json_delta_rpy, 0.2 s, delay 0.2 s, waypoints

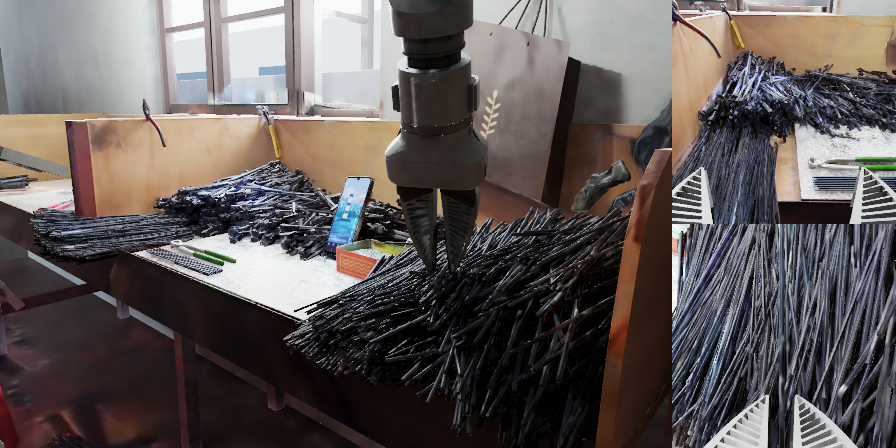R 490 -531 134, 34 13 -93, 35 -94 -1, 17. L 329 259 191, 92 0 -40, 1 -100 2, 119. Camera -34 -857 314, 71 67 -22, 69 -72 0

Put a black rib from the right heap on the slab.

{"right": {"position": {"x": 2.8, "y": -0.1, "z": -8.0}, "rotation": {"roll": 0.2, "pitch": 0.0, "yaw": -0.3}, "grip": 0.15}}
